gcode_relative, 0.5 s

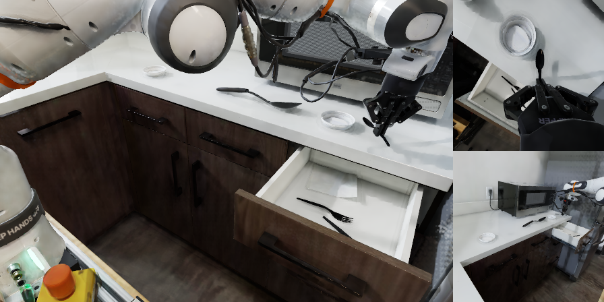R 690 -412 44, 8 10 -99, 64 -77 -3, 8. Camera -54 -506 398, 67 51 -55, 62 -79 1

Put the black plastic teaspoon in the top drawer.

G91 G1 X-12.6 Y4.0 Z2.3 A-0.2 B0.1 C3.7 S0.0
